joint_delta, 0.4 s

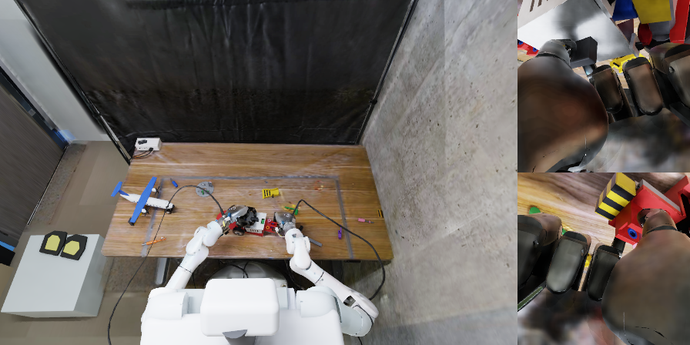R joints -66 -49 -27 -141 -52 -49 33, 431 -139 81, 7 24 -97, -96 26 0, 24, tips -27 -144 238, -26 -178 239, -7 -144 142, 13 -146 138, 32 -150 128. L joints 63 23 23 -113 39 0 -26, 458 -44 92, -7 -67 -74, 99 -11 1, 11, tips -29 158 228, -31 179 229, -12 152 144, 5 158 133, 24 162 123. Camera -106 -29 1373, 55 -2 -83, -2 -100 2

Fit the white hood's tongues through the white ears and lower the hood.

R500500500500500500500476i500500500l500500500 L494500519479543530481489t500499500i500500500m500500500
